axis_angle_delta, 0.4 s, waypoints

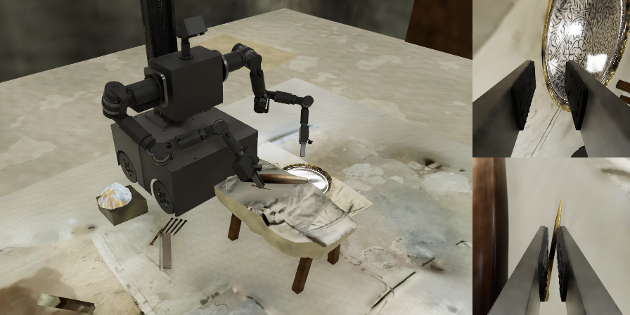R 533 -31 324, 54 26 -80, 50 -86 6, 6. L 268 587 71, 42 -45 -79, 53 -58 61, 24. Camera 1510 -1046 1425, -62 55 -56, 67 75 0

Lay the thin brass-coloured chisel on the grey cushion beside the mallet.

right position: -0.1 -0.2 -0.3; rotation: -0.68 0.71 -0.17 0.2; gripper: 0.0
left position: 0.0 0.0 0.0; rotation: 0.32 -0.54 -0.78 0.1; gripper: 2.4
